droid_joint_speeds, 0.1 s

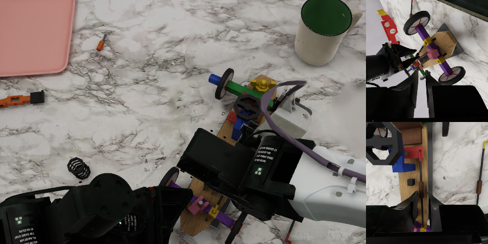R joints 65 90 55 -44 38 90, 201 -68 83, 61 -13 -78, -44 -88 -20, 19. L joints -68 52 22 -10 11 105, 122 34 119, 14 -77 -62, -1 63 -78, 13. Camera 1 -1 697, 41 6 -91, 4 -100 -5

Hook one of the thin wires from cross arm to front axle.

[0.17, -0.34, 0.22, -0.68, -0.02, 0.04, 0.79, 0.00, 0.00, 0.00, 0.00, 0.00, 0.00, 0.86]
